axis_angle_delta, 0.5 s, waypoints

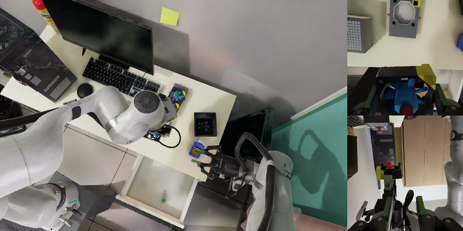R 428 -157 238, -18 98 -9, -98 -18 0, 33. L 440 42 241, -2 2 -100, 15 -99 -2, 72. Camera 294 -122 1147, 26 13 -96, 47 -88 1

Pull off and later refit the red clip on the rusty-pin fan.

right position: -1.0 10.6 -0.7; rotation: 0.99 0.17 0.02 4.9; gripper: 3.4
left position: -3.8 -0.4 3.8; rotation: -0.61 -0.57 0.56 1.7; gripper: 3.2
